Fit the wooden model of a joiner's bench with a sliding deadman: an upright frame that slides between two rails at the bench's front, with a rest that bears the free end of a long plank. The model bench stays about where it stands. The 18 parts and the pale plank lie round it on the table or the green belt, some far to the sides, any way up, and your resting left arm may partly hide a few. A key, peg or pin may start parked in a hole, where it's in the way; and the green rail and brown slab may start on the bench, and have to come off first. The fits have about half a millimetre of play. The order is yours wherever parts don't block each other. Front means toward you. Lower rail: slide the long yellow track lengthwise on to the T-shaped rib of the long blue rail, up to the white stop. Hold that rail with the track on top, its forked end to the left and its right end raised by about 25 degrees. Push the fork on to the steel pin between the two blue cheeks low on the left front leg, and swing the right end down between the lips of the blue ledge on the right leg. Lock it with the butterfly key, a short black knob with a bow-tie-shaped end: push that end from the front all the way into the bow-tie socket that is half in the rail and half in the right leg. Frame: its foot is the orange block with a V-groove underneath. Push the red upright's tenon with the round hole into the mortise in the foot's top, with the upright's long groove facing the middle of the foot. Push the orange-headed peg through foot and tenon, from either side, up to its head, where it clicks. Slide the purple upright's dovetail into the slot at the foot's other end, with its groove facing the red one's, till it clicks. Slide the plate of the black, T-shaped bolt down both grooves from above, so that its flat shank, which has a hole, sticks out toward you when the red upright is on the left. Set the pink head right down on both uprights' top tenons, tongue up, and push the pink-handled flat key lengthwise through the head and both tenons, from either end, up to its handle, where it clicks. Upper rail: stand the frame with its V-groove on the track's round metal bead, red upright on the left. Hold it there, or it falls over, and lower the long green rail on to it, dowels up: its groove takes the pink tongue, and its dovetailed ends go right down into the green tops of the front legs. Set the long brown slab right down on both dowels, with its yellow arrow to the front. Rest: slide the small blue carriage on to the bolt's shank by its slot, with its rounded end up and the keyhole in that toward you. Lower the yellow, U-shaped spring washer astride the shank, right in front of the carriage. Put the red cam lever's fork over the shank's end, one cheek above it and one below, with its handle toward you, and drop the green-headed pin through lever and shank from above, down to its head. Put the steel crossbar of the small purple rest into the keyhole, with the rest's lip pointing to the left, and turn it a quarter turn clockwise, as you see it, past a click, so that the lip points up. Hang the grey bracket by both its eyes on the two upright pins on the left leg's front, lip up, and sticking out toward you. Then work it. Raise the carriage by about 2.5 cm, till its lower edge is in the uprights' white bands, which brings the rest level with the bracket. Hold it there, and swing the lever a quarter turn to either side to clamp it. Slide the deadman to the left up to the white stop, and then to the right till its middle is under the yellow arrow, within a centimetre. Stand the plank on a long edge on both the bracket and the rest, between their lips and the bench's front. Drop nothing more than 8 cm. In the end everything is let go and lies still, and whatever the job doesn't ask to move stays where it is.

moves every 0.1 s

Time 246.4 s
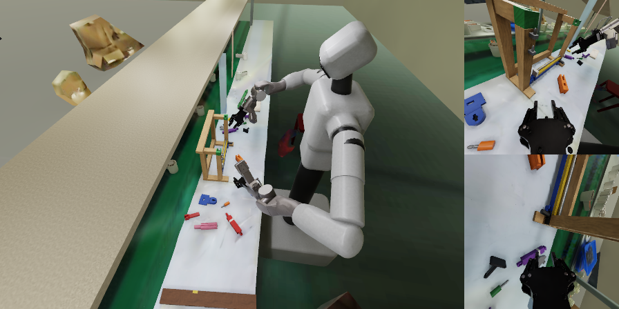C546 R503713517441579480423438481032e617648558 L511715415459545579580477555035e579640309

L495508430501497503500
L497508432498499504500
L500511432495499503500
L500510432494499504500
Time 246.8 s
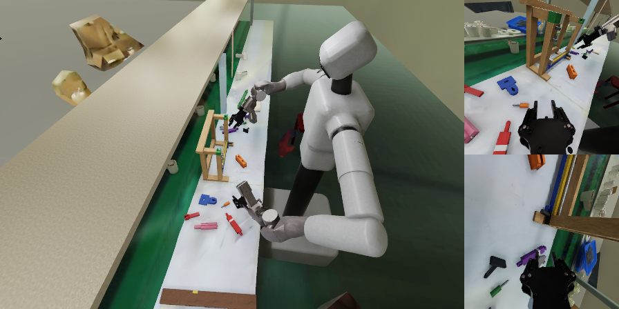C546 R503713517441579480423438481032e617648558 L510717389455543578581482556035e586629306

L502510432493500505500
L503511432491501505500
L503511432491500505500
L502509442493500504500
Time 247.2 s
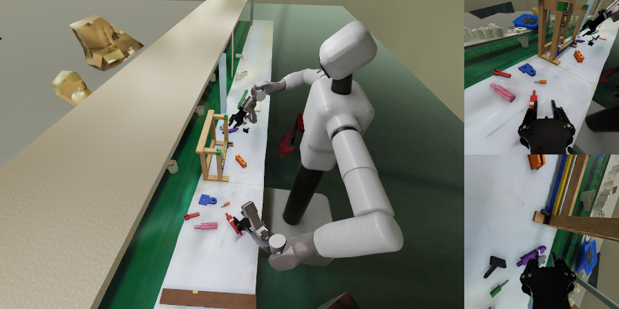C546 R503713517441579480423438481032e617648558 L511720363453547574583494556035e589623305

L502508453494500503500
L501505468496500502500
L501503478497500501500
L500501489
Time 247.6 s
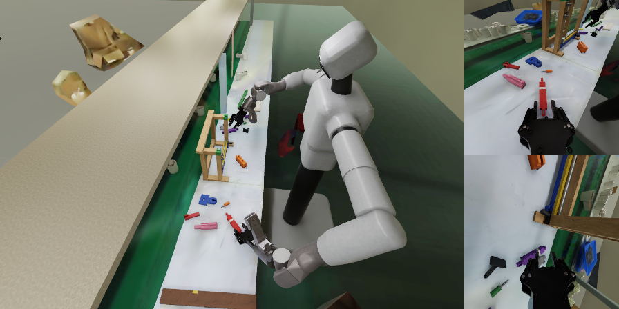C546 R503713517441579480423438481032e617648558 L512722352452549572583499556035e589622305

L500501495
L500501498
hold
hold
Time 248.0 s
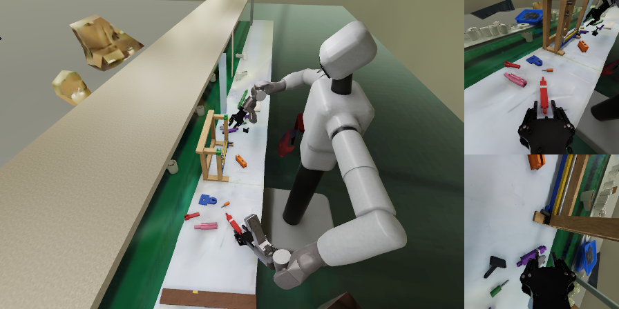C546 R503713517441579480423438481032e617648558 L512722351452550572583500556035e589622305

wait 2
L496504506
L493507512
L491506513
L493501508
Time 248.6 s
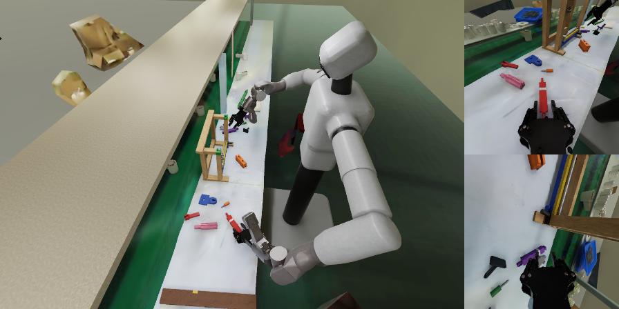C546 R503713517441579480423438481032e617648558 L510725355452550572583499556035e588625305

L494501506
L494503506
L494503507
L494502505
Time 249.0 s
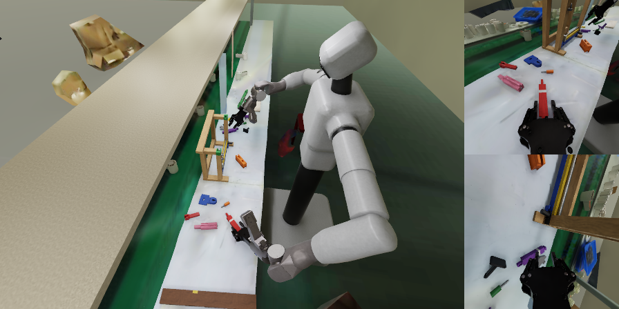C546 R503713517441579480423438481032e617648558 L509727357452550572583499556035e587627305

L493502505
L493502505
L494501504
L496500502
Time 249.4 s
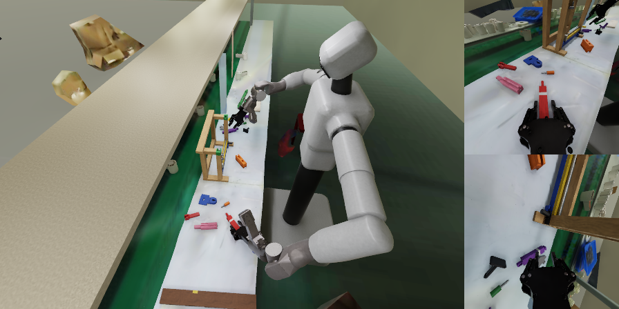C546 R503713517441579480423438481033e617648558 L507728359452550572583499556035e586629305

L497499500
L498499500499499501465
L498499500499499501465
L499499500500500500478
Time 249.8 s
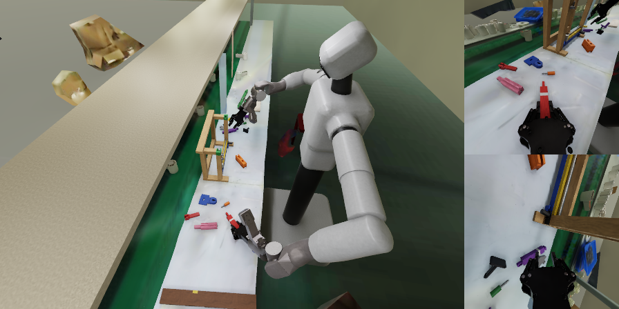C546 R503713517441579480423438481033e617648558 L507728359451550572583500556022e586629305

L499499499500500500480
L499499499500500500480
L499499499500500500480
hold
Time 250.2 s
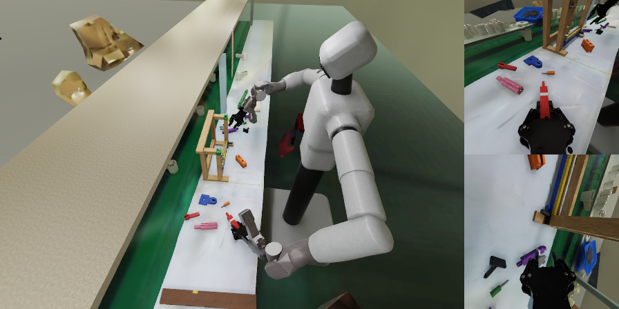C546 R503713517441579480423438481033e617648558 L507728359452550572583500556022e586629305

L498499499
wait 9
R504502487497499501500 L501491500
R509503474494498502500 L501481500
R517506456490497502500 L501474501
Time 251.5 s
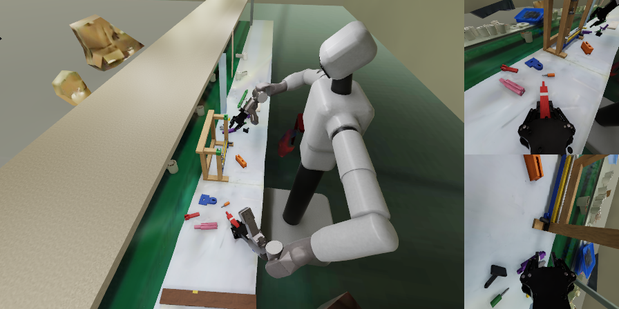C546 R505713510440576475425435484033e618649558 L507723359451550572583500556022e588625305

R521508446487496502500 L500473503499501501490
R524510441486495502500 L500479510497506504490
R524510441486495502500 L500484517495510507490
R521509449488496502500 L500483525494514509490
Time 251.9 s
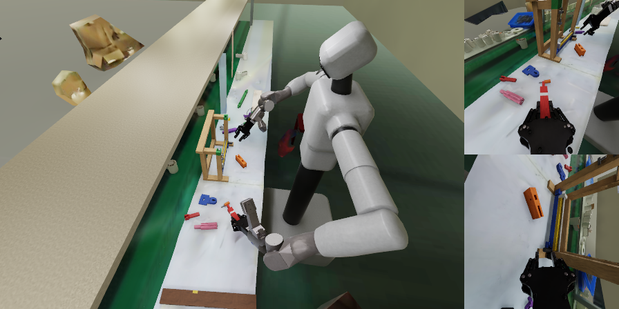C546 R512716487438566457429430493033e621653556 L507716364456551574588508547022e590620304

R517507458491497501500 L500480529492517511490
R512505472494498501500 L499476534491520514490
R507502481495499501500 L499473537490522515490
R504502492 L498472539490522515490
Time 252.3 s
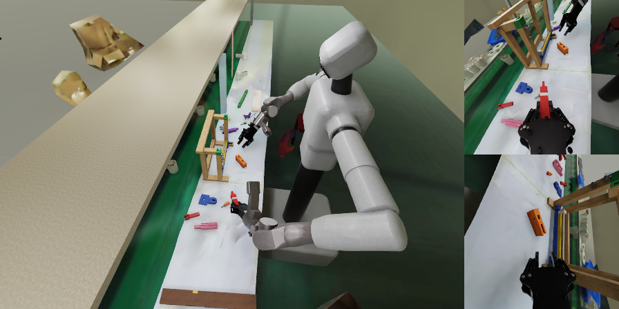C546 R516717477438561451431428497033e622657554 L508707377469556577594531516022e589620305

R502501497 L498473540490522515490
L500477539490522516490
L500479538491522516490
L501481537491522516490
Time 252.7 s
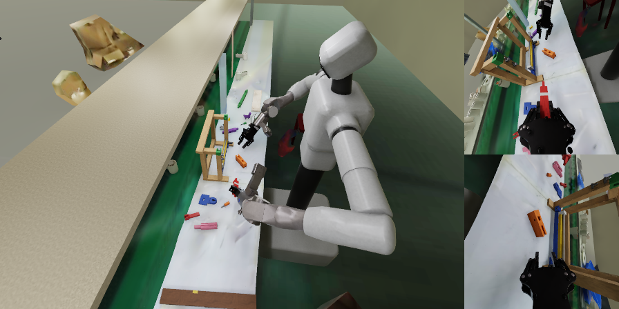C546 R517717477439561450430428497033e623657553 L508700391480563575584550480022e586624305

L501482537491522516490
L503485536491522516490
L503488535491522517490
L504491534491522517490
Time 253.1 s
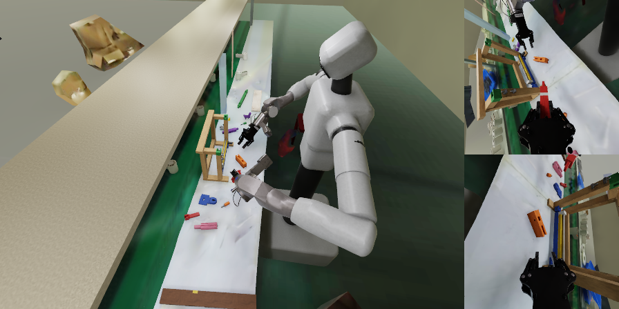C546 R517717477439561450431428497033e623657553 L509696404488571570559562448022e580631307

L505492533492522517490
L506494532492522517490
L507497531491522517490
L507497532491523517490
